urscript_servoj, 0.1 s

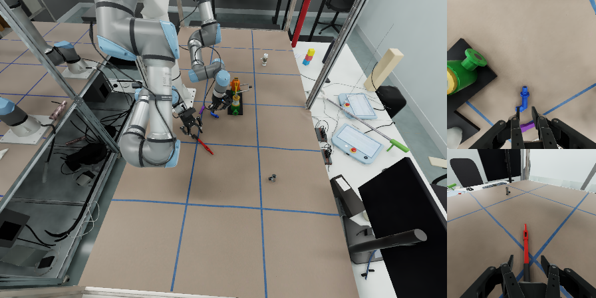R joints -8 -86 125 -125 59 153, 206 -371 52, 51 -49 -71, -71 -71 -2, 66. L joints -18 -163 -61 -80 -112 -39, 297 -149 60, -20 14 -97, -59 -81 0, 30. Camera 402 -1118 1009, -2 56 -83, 100 6 1
servoj([-0.1349, -1.4975, 2.1766, -2.1774, 1.0285, 2.6712]) # right
rq_move(63) # right
servoj([-0.3133, -2.8492, -1.0683, -1.3947, -1.9468, -0.6755]) # left
rq_move(169) # left

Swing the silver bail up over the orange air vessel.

rq_move(64) # right
servoj([-0.3154, -2.8501, -1.0698, -1.3931, -1.9465, -0.6762]) # left
